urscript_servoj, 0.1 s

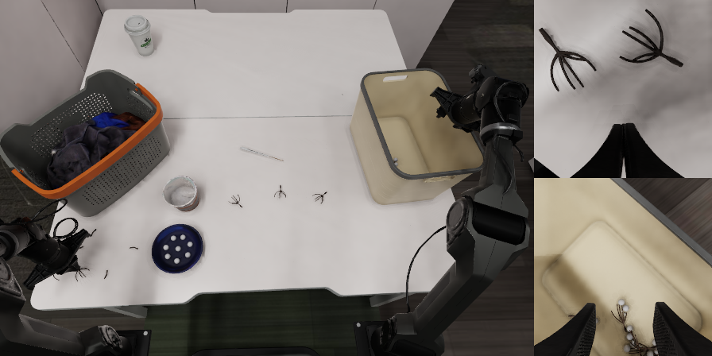R joints -21 119 -119 -2 65 21, 494 -501 256, 46 -18 -87, -64 -75 -18, 39. L joints 37 101 -42 0 37 -14, 203 455 38, -2 -2 -100, 78 -63 -1, 2. Camera -2 -2 866, 48 -5 -88, -3 -100 3
servoj([-0.3733, 2.0750, -2.0762, -0.0326, 1.1276, 0.3695]) # right
rq_move(156) # right
servoj([0.6420, 1.7712, -0.7376, -0.0086, 0.6497, -0.2471]) # left
rq_move(251) # left

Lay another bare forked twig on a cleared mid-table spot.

rq_move(153) # right
servoj([0.6393, 1.7666, -0.7328, -0.0144, 0.6506, -0.2473]) # left
rq_move(255) # left
